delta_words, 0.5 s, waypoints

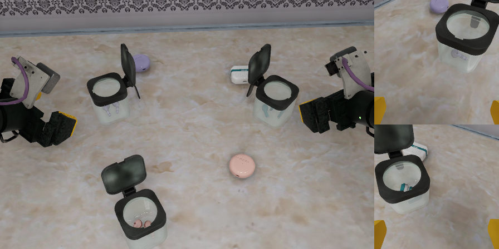R 268 583 527, -31 57 76, 90 -9 43, 93. L -266 613 527, 44 60 67, 80 8 -60, 93. Camera 703, 0 78 62, 100 0 0

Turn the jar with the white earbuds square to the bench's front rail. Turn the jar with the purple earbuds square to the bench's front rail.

R left 28 down 11 away 8 tipnear 13 ccw 22 tipright 2 L right 31 up 15 away 35 tipnear 10 cw 28 tipleft 3
